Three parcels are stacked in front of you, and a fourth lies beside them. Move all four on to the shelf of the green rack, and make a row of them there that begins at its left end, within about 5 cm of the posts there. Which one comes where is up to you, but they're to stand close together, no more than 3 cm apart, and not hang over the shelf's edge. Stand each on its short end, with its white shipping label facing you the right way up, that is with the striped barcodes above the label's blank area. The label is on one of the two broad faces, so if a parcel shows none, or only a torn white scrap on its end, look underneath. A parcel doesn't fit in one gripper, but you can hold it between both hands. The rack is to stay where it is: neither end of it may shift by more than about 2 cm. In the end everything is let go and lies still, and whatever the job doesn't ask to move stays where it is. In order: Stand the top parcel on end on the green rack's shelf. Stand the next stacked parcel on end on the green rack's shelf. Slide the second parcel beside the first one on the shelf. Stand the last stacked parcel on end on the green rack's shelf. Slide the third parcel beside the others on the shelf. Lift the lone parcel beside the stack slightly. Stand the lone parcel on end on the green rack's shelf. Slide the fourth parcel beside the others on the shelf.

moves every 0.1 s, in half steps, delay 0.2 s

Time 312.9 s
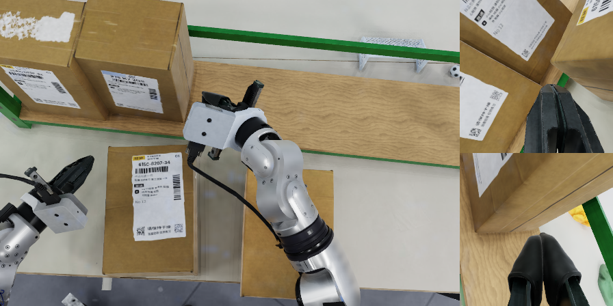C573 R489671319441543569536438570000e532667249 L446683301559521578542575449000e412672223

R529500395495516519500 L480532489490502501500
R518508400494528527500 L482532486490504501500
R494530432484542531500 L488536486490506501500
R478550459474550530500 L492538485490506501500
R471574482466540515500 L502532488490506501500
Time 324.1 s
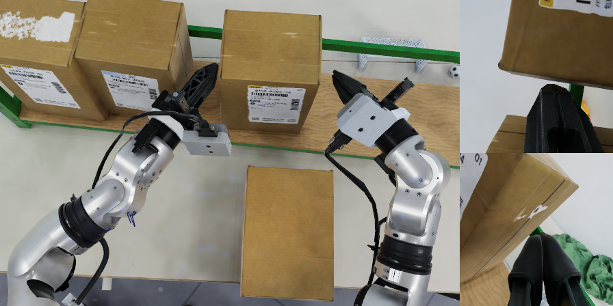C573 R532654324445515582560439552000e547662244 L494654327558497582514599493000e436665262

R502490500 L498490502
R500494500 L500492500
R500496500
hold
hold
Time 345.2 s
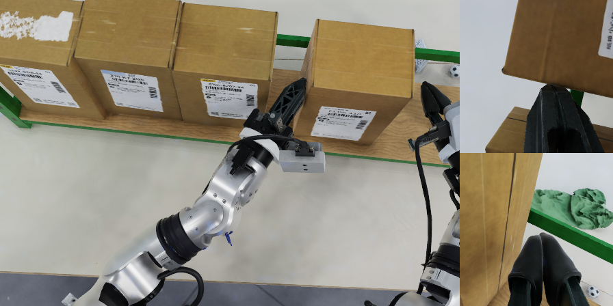C573 R564664323467517593591481536000e554653241 L522655317558488580525597497000e462672257

R437528513493484505500 L436502465501506478500
R437512511497482505500 L436508479497502482500
R437504509499480504500 L434514489496500486500
R433504510499480506500 L428520494494498487500
R437504509501482504500 L430520494496496488500
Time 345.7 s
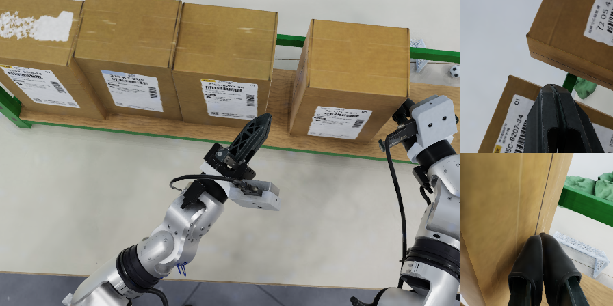C573 R554670326459519589589487544000e551656243 L510656308561478576540592495000e450682248

R440502507501484504500 L433518496497494490500
R440500507501484504500 L437518497495494493500
R440500505501484506500 L441518498495496493500
R456502504501488504500 L460514500495496495500
R462500501501488504500 L478510501
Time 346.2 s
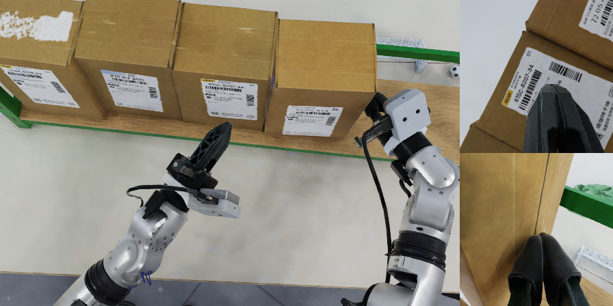C573 R545670327452518586586489550000e549657244 L497659307558475578545589495000e441685242

R491500495500496502500 L462516499495496497500
R520500487502504500500 L437526497493494497500
R517500490 L447522498493494497500
R510498497 L472508500495496497500
L488506502
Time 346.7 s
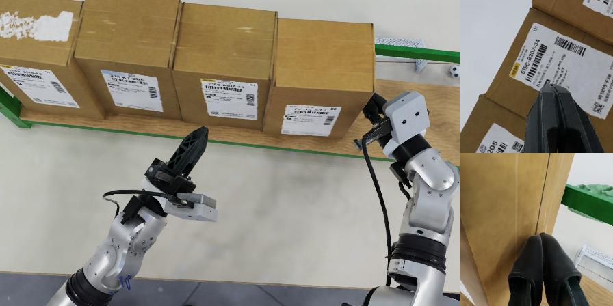C573 R546670325452517586586489550000e550658244 L489661306556475579546589496000e436686239

L490512503496498499500
L488514504494496499500
L488514504494496499500
L490512503
L496506503
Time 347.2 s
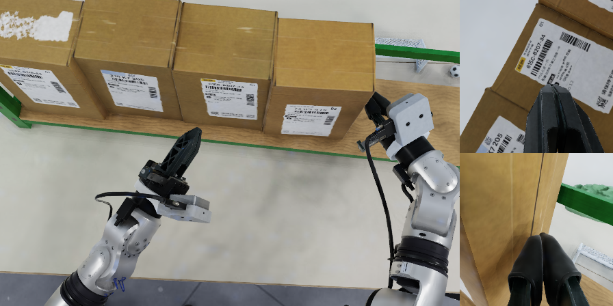C573 R546670326453516587586489549000e550658243 L488661306555475579547588496000e435686238

L498504500
L498504500
hold
hold
hold
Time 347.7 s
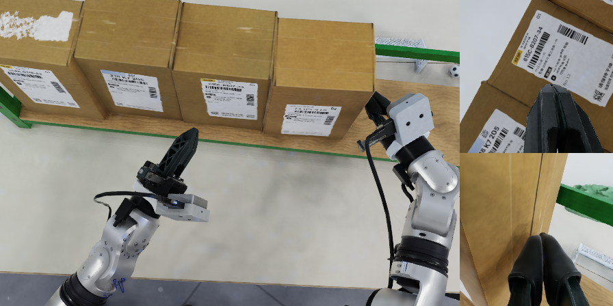C573 R546670326453516587586489549000e551659242 L487662306554476580547588495000e434686236

R507506481502498502500 L475506495500498498500
R513512462504496501500 L449512493
R518510431508492501540 L413516482501494494540
R519502410512488502540 L391514475501492492540
R517492396514486502540 L380510465503490492540
R515482393517486504540 L379500459505488491540
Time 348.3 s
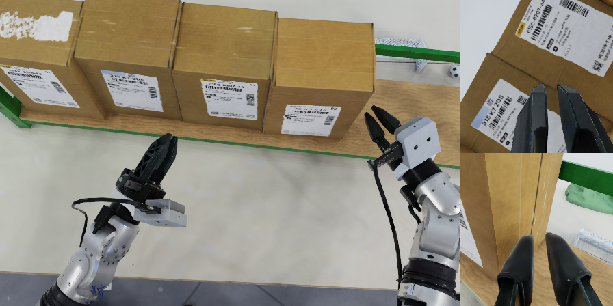C573 R551676314451516586585490551030e555663232 L473668303550477583549587494030e427683229

R514474387516488502538 L380496451505488493538
R514470385516488502523 L381494446505486495523
R510466404514490500508 L402490451505488495508
R509466424512492500500 L419488459504490497500
R506474459508496499500 L454488478
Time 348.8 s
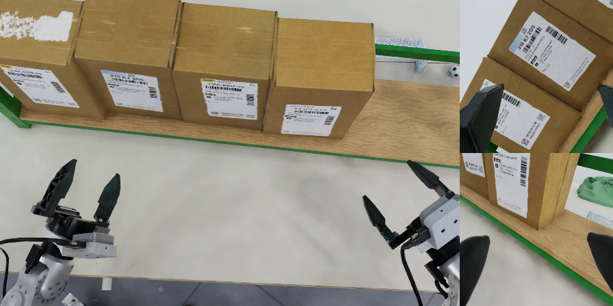C573 R554675288443510582581489557081e560665211 L447670292540476588552585499081e417676213

R506484483 L478492491
R506490497 L492496499
R508496497 L494500499
R508498497 L496502501
R506498497 L496502501
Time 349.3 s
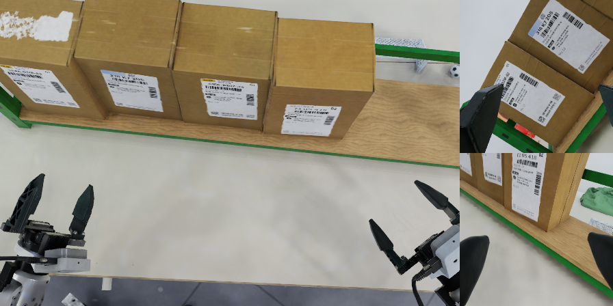C573 R554672283442507581580487559081e560664205 L442668290538474589553585502081e415673208

R506500497 L496502501
R504502497 L496502501
hold
hold
hold
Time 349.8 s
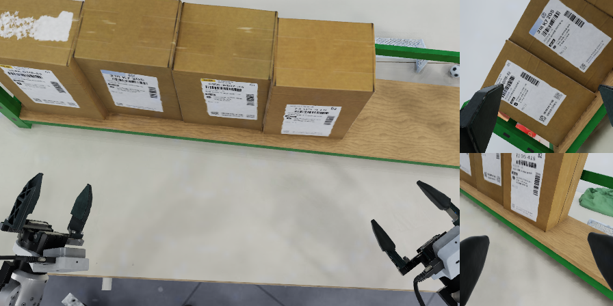C573 R555672283442507581580486558081e560664205 L442668290538474589552585502081e415673208

hold
hold
hold
hold
hold
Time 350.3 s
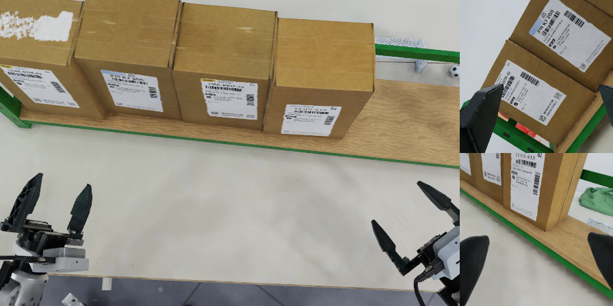C573 R555672283442507581580486558081e560664205 L442668290538474589552585502081e415672208

hold
hold
hold
hold
hold
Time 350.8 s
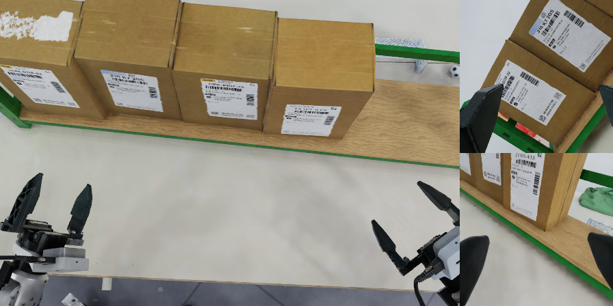C573 R555672283442507581580486558081e560664205 L442668290538474589552585502081e415672208

done
